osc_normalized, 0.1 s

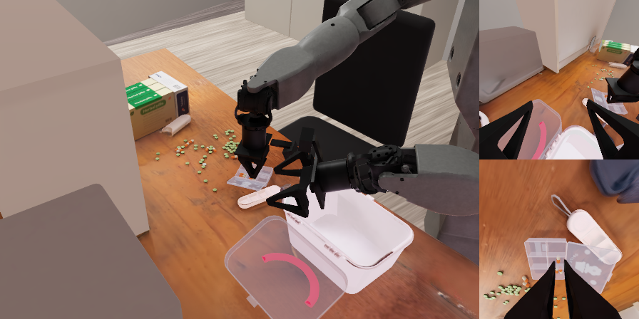R 536 59 31, -1 1 -100, 6 100 0, 14. L 448 257 175, 93 3 -37, 2 -100 -1, 90. Camera 349 942 778, 19 -76 -62, -97 -24 0

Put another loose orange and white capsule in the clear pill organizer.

[0.041, -0.079, 0.011, -0.006, -0.005, 0.069, 0.58, 0.000, 0.000, 0.000, 0.000, 0.000, 0.000, -0.99]
